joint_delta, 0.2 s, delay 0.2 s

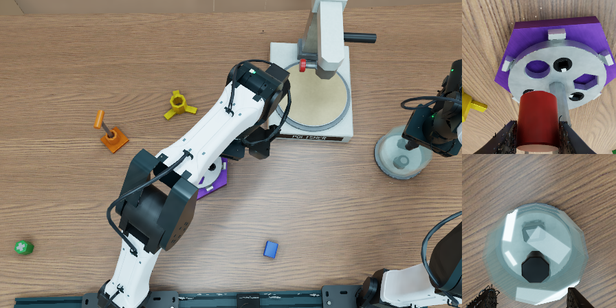R joints -17 95 74 -57 3 11, 325 -369 128, 19 -12 -97, -50 -87 0, 43. L joints -37 125 110 -88 -18 58, 327 65 113, 3 37 -93, -99 13 2, 25. Camera 26 45 903, 33 -1 -94, -3 -100 1

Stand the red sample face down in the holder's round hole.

R500500500500500500501 L498530510478444457475
